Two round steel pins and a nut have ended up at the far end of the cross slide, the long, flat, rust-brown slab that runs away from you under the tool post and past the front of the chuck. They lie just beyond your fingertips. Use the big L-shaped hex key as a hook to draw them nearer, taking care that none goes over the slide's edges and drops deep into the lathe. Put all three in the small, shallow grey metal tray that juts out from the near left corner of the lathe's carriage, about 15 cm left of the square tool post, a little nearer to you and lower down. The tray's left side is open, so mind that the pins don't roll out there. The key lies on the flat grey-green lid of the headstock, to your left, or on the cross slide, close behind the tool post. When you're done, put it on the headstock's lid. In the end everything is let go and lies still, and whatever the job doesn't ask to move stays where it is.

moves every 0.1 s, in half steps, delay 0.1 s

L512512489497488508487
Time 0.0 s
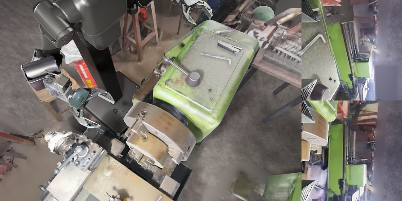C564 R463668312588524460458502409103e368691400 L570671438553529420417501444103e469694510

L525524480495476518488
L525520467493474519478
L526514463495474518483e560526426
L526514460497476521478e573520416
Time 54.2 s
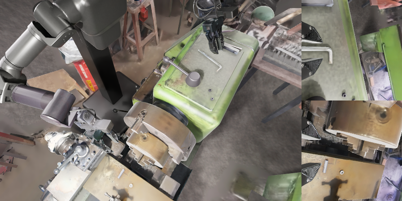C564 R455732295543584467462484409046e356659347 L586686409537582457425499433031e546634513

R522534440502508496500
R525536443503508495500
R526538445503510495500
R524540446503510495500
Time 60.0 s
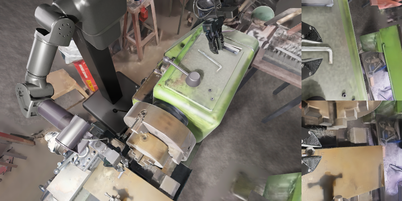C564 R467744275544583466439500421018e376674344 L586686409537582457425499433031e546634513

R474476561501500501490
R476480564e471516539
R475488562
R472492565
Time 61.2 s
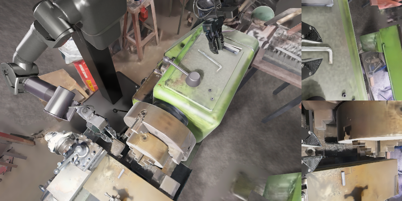C564 R449744310545583466440500420018e352673371 L586686409537582457425499433031e546634513

R456546550
R455550548501498499490
R456552547
R450556547
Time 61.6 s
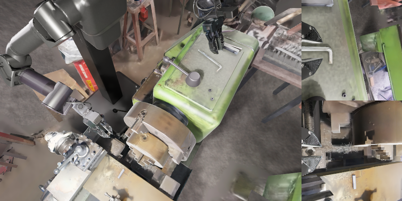C564 R442751318547581466441500419018e345668380 L586686409537582457425499433031e546634513

R452554543503498500490
R452554540
R448556538
R450554537501498501490
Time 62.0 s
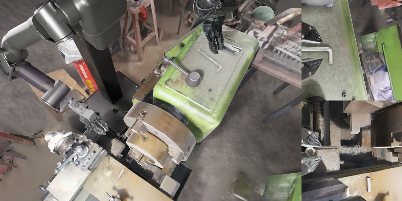C564 R433761324548581466442501418018e341665387 L586686409537582457425499433031e546634513

R448554532
R448554532
R447552531503500500490
R447552528501498499490
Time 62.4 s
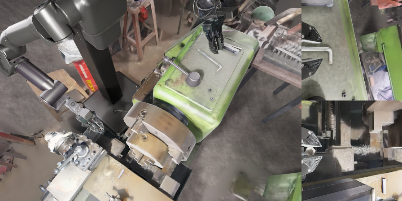C564 R424771330549581467443501417018e340663392 L586686409537582457425499433031e546634513

R445552525e504506529
R445552528e507510529
R453552523
R459554517
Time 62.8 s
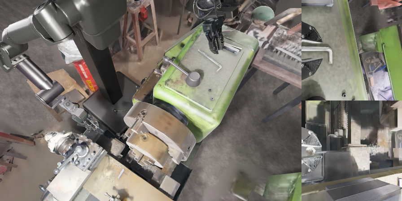C564 R413780334550580468444501417018e340664396 L586686409537582457425499433031e546634513

R481546509
R494540505
R506534500
R504534502
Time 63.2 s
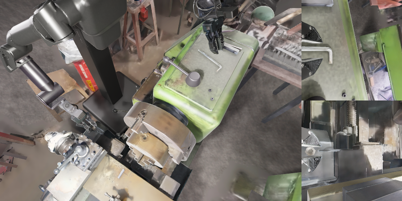C564 R409789336549581468444501417018e343668397 L586686409537582457425499433031e546634513

R504520502500498500514
R504508502500498500510
R503502500499498499507
hold
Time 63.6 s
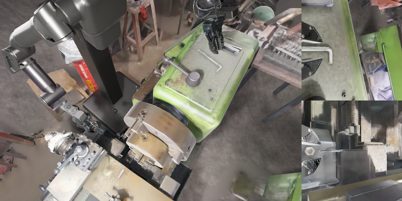C564 R410792336550581468445501417025e345670396 L586686409537582457425499433031e546634513

hold
hold
hold
R501474501
R500448500
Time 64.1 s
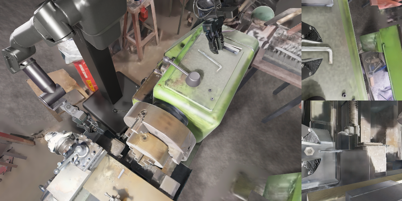C564 R410792336550580468445501417026e344669396 L586686409537582457425499433031e546634513

R497416497500500500514
R494398500500500500514
R496434501499500501510e476454516
R494480502e494486514
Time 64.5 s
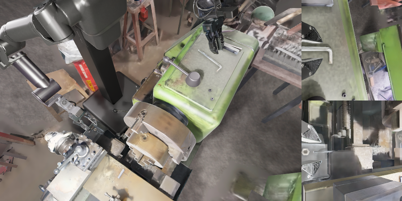C564 R410777336550580468445501417037e338660398 L586686409537582457425499433031e546634513

hold
hold
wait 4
R500492494509514495500
R501484489516528491500
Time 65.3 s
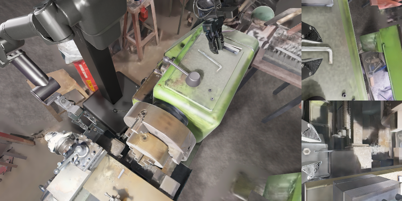C564 R410775336549581468443502418039e338659400 L586686409537582457425499433031e546634513

R504478483516534491500
R508476482516534491500
R515474481515534490500
R520472477515534490500
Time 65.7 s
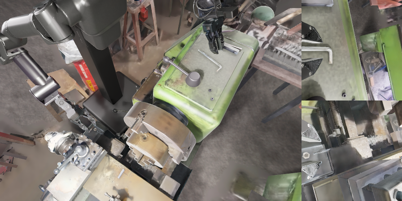C564 R410771334546582467426516435039e339660404 L586686409537582457425499433031e546634513

R525472480515534490500
R530468476515534490500
R534468478515536490500
R537466472512536489500
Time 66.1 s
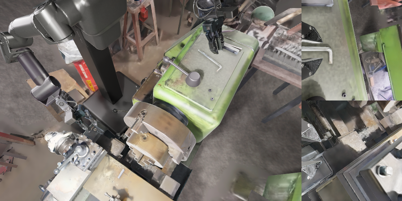C564 R414766331543584466413528459039e342665408 L586686409537582457425499433031e546634513

R543468473513536491500
R544468471513536491500e522534491
R552464468512534489500e521532481
R550470475515532492500
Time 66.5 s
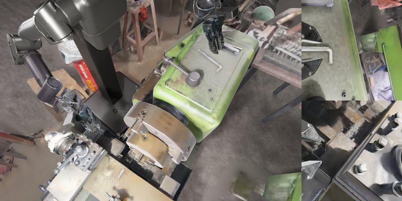C564 R421760326538585464408536488039e348672409 L586686409537582457425499433031e546634513

R558468469515534492500
R560468462515536492500e539546471
R568468456515536492500e538544456
R566474460513532497500
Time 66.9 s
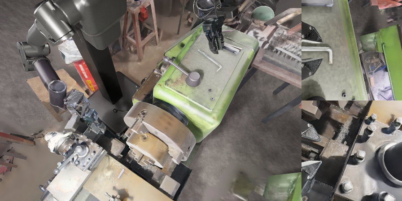C564 R431755320532588465410539517039e356681406 L586686409537582457425499433031e546634513

R569480455513530497500
R569482452513528497500e559544437
R566486444511524501500e553534421
R561492446511520503500
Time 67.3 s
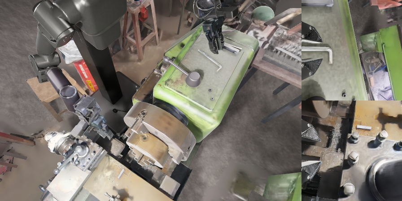C564 R441752311524592468416536541039e368690395 L586686409537582457425499433031e546634513

R559498443510518505500
R553500437508516506500e562514413
R546506435508512509500e552502405
R539510433508506512500
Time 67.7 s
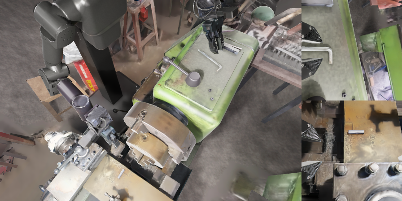C564 R450752300515595472421528554039e380695380 L586686409537582457425499433031e546634513

R535516434508504512500
R528518429505502512500
R523522429505500514500
R518526430505498514500
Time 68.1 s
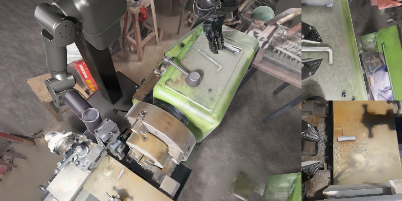C564 R456757287505597477420517557039e392693365 L586686409537582457425499433031e546634513

R514524437505496514500e548468428
R506520447503496513500e539468439
R504516453502496511500
R503508473501498507500
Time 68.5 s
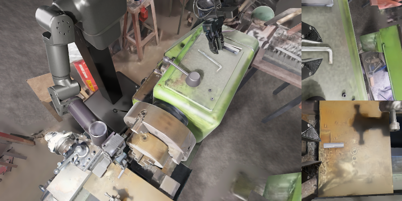C564 R458763276496598481417508556039e401688352 L586686409537582457425499433031e546634513

R503506479501498504500
R500510479501498504500
R499508477500498506500
R501506480
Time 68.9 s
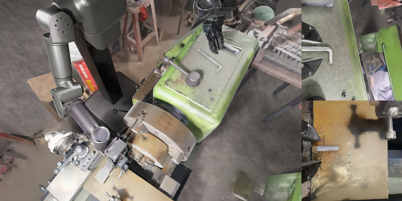C564 R458765272493598481416504555039e406685348 L586686409537582457425499433031e546634513

R500506484501498504500
R498504486
R500502484501500504500
R500504484
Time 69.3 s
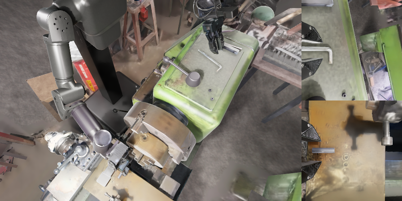C564 R458767269491598482416502554039e409683345 L586686409537582457425499433031e546634513

R502504487500498503500
R500502494
hold
hold
